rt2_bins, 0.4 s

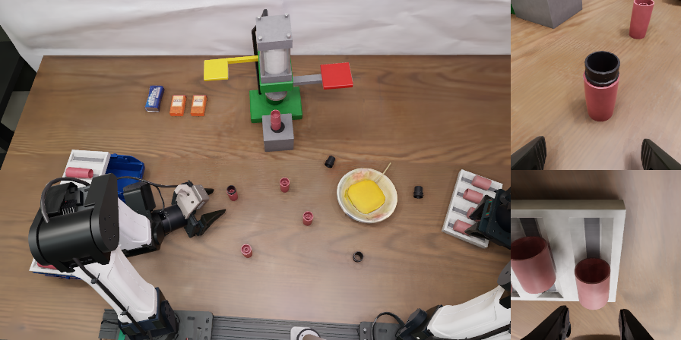R 243 -398 59, 11 27 -96, -92 40 1, 36. L 287 178 22, 52 -75 -40, -82 -57 0, 59. Camera -6 -4 856, 41 10 -90, 6 -100 -8

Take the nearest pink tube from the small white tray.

0 131 129 114 128 126 131 161 143 109 130 130 119 129 98
